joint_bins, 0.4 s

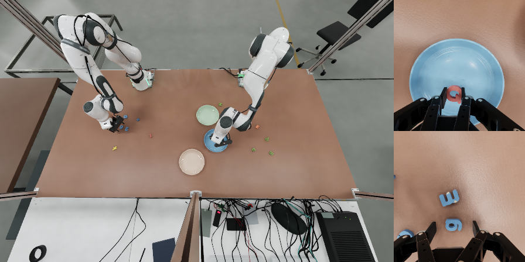R joints -6 18 -9 -143 9 160 -87, 451 -653 12, 1 0 -100, 91 -41 0, 74. L joints -25 38 -8 -100 6 137 -50, 565 177 46, -1 -2 -100, 26 -97 2, 31. Camera 854 30 1051, -33 -1 -94, 0 100 -1

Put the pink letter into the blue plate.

128 128 128 128 128 128 128 212 128 132 128 129 129 131 127 0
